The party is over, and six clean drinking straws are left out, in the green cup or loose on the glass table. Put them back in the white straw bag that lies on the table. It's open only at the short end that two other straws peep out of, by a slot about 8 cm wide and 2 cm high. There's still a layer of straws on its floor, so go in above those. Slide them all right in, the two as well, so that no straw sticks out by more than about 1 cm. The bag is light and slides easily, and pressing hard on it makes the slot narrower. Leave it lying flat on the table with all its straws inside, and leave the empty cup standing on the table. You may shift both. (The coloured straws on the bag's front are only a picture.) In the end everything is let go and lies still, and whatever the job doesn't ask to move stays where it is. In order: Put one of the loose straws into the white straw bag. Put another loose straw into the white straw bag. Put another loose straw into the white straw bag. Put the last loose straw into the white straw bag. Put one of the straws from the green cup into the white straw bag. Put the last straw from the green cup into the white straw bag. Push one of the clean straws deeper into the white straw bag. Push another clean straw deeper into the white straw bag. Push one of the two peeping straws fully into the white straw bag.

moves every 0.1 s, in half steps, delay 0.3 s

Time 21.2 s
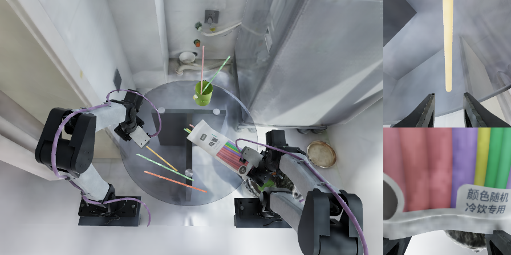C563 R567711310489599509560499580070 L439709350484597516438503422025

L501522492494500500485
L502518498494500500492
L502516498
L502516496
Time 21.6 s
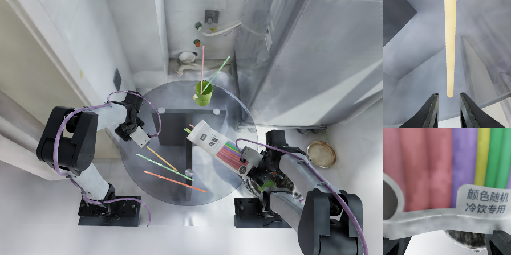C563 R567711310489599509560499580070 L439711350484597516438503422015

L502514498
L502512500496500500494
L502506502500500500494
L502502504
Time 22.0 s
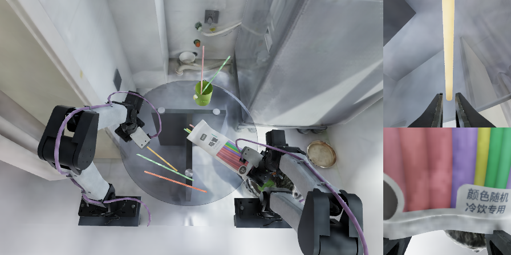C563 R567711310489599509560499580070 L439712350484598515438502422011

L502502504
L502502502
hold
L499490490494500500506
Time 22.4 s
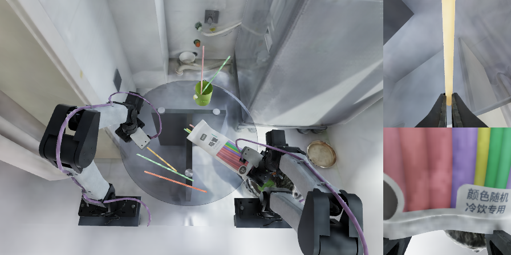C563 R567711310489599509560499580070 L439712350484598514438501422004

L498476478488500501500
L504458498492500499500
L510440523500500496500
L522444577509498491500
L530458614513496489500
L534476638511494487500
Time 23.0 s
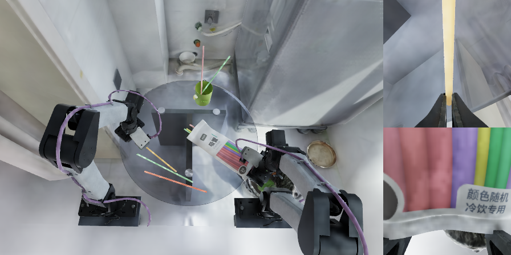C563 R567711310489599509560499580070 L439711349483598511438498422004

L532490640507492487500
L530488640509490487500
L530482642513490487500
L534500604513490489500
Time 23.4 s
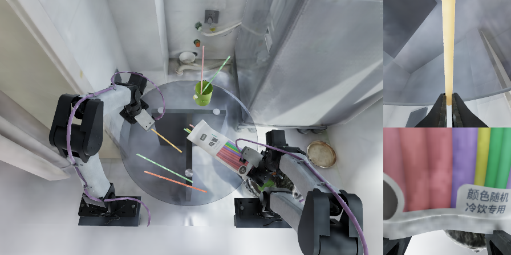C563 R567711310489599509560499580070 L444705371488597520438508422004

L535522566511492491500
L527536512502496494500
L524536492496498496500
L521518490
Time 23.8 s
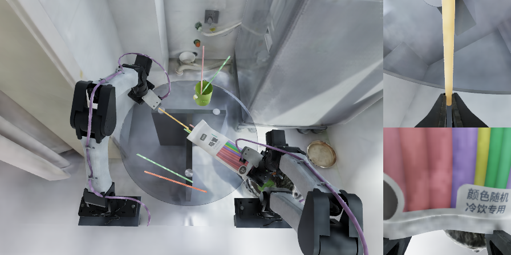C563 R567711310489599509560499580070 L449704393492596528441518421004

L517508491
L512506493
L510506493
L510506493
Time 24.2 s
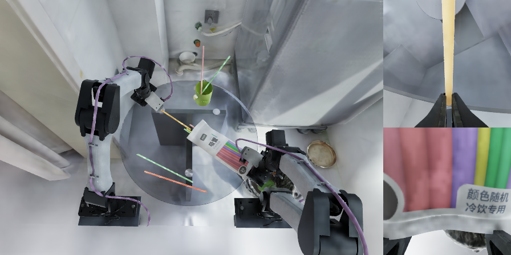C563 R567711310489599509560499580070 L450709393492596526442517420004

L510506493
L510506493
L506504494
L502502496
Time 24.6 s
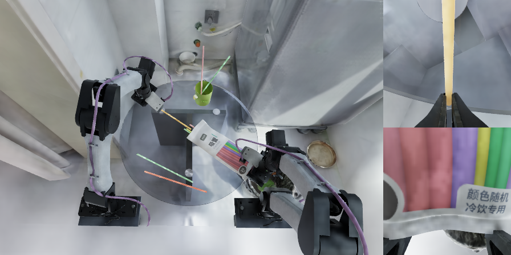C563 R567711310489599509560499580070 L451710393492596526443517420004

hold
hold
hold
L504494502502500500500
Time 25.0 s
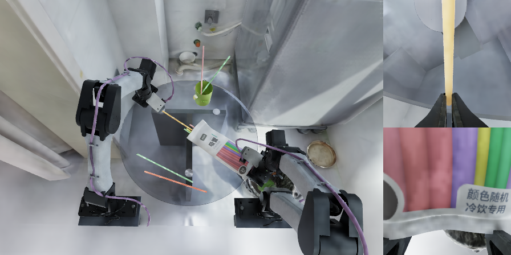C563 R567711310489599509560499580070 L452710392493596525443517420004

L508488499504498500500
L518488495
L525486490
L527476488502500502500
L521466488
L512458497506500502500
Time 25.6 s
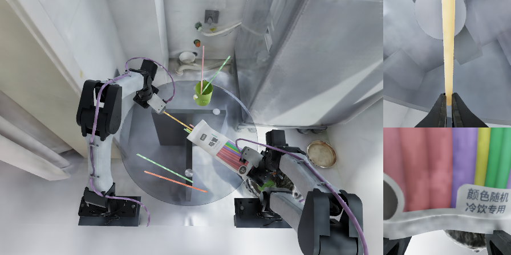C563 R567711310489599509560499580070 L454711391493597525444517419004

L506450506508500501500
L501450508508500501500
L499450508508500501500
L503452508510498501500
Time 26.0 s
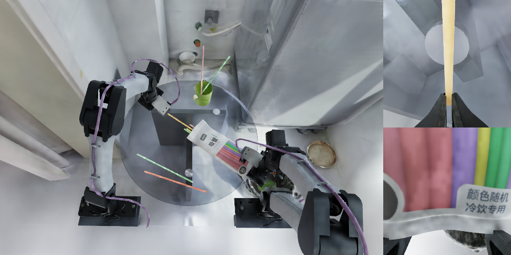C563 R567711310489599509560499580070 L458712389494597524443516420004

L504454506510496501500
L516454501512496501500
L524456494512496501500
L527458490510498499500
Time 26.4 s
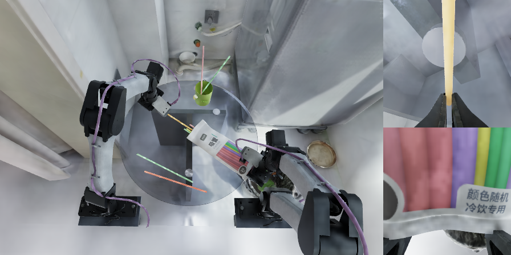C563 R567711310489599509560499580070 L458712389494597523443516420004

L529460490510498499500
L520468493510500501500
L514474495508500501500
L504472502508500501500
